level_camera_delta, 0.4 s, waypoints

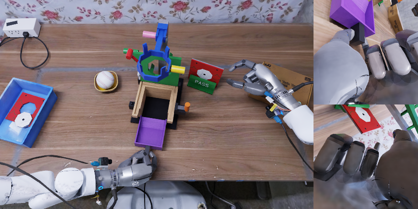R 243 680 456, -86 44 26, -32 -6 -94, 35, tips -49 -138 235, -46 -183 236, -19 -143 134, -1 -140 129, 18 -149 122. L -40 832 239, 27 37 89, 96 -14 -23, 14, tips -55 153 223, -54 176 224, -29 149 127, -8 150 123, 8 157 114. Camera 863, -1 89 46, 100 1 0

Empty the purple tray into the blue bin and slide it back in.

R500500500500500500502t500499500i500501500m500500500 L501500512500500500486t500500500i500500500
